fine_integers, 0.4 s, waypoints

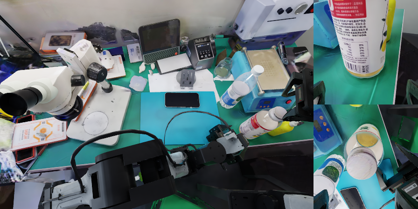R 256 -310 226, 4 2 -100, -97 26 -3, 70. L 209 -249 40, 46 -86 -22, -89 -47 -1, 86. Camera 78 31 596, 42 2 -91, 4 -100 -1
25589,-30964,22648,-18910,24593,-128,6952,20918,-24912,3955,17519,-10678,14117,8583

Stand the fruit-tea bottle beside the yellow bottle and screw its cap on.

25705,-31670,22848,-18858,24732,-543,7098,21268,-24937,7634,16898,-10010,15000,8568
